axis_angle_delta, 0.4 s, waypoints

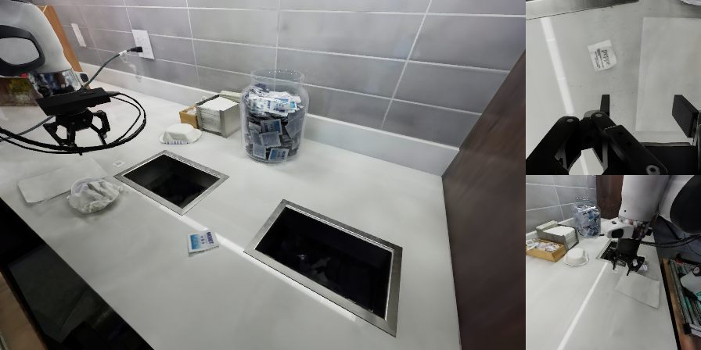R 416 169 61, 1 -1 -100, -99 11 -2, 62. Camera 236 -565 400, 67 43 -61, 56 -83 3

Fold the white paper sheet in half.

position: -2.3 0.1 6.6; rotation: 0.82 0.57 0.10 1.1; gripper: 8.8
